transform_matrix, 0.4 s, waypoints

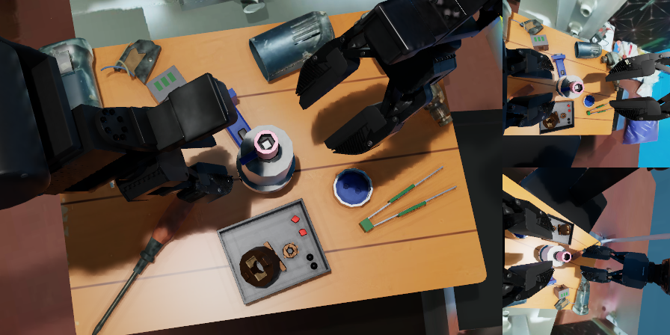R 403 -35 234, -40 58 -72, 82 58 1, 43. L 363 83 194, 20 -44 -87, -91 -42 0, 27. Camera 192 28 1016, 19 1 -98, 7 -100 0
right matrix: -0.418 0.817 -0.397 0.403 0.580 0.576 0.575 -0.035 0.699 0.010 -0.715 0.234; gripper: 0.043
left matrix: 0.372 -0.906 0.203 0.363 -0.792 -0.424 -0.440 0.083 0.484 0.004 -0.875 0.194; gripper: 0.027

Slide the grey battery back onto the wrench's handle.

right matrix: -0.418 0.817 -0.397 0.402 0.580 0.577 0.575 -0.074 0.699 0.010 -0.715 0.239; gripper: 0.044
left matrix: 0.157 -0.984 0.081 0.395 -0.889 -0.177 -0.422 0.109 0.430 -0.005 -0.903 0.180; gripper: 0.036
